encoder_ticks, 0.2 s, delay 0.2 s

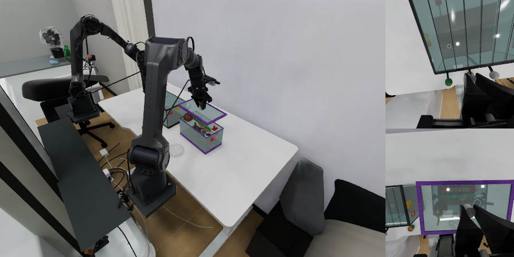R joints 28 116 -84 -10 50 39, 401 -114 210, 24 -1 -97, -7 -100 -1, 22. L joints -17 110 -58 3 41 -11, 309 201 147, 1 0 -100, -17 -99 -1, 17. Camera -149 -625 653, 55 57 -61, 72 -69 0
2362,3373,1090,1936,2619,2493,22,1854,3303,1387,2078,2519,1924,17

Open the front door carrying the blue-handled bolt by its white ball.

2340,3273,1119,1951,2685,2453,0,1861,3233,1506,2082,2472,2100,3
